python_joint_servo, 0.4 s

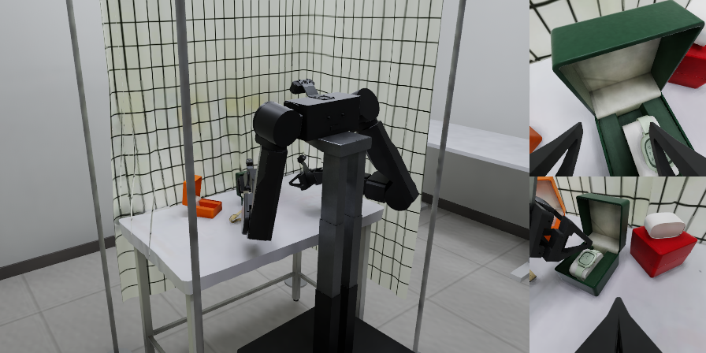R joints 27 14 11 -122 -8 4 27, 291 -142 116, 86 32 -40, 34 -94 0, 0. L joints 8 -5 -37 100 5 11 -53, 416 -4 84, 69 -33 -64, -44 -90 -2, 67. Camera -1073 1159 834, 72 -61 -34, -64 -76 0
right.servo_j([0.463, 0.247, 0.186, -2.129, -0.140, 0.068, 0.469])
right.gripper.move(0.000)
left.servo_j([0.134, -0.092, -0.639, 1.738, 0.095, 0.198, -0.926])
left.gripper.move(0.067)

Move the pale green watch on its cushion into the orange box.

left.servo_j([0.175, -0.086, -0.863, 1.760, 0.021, 0.546, -0.988])
left.gripper.move(0.068)
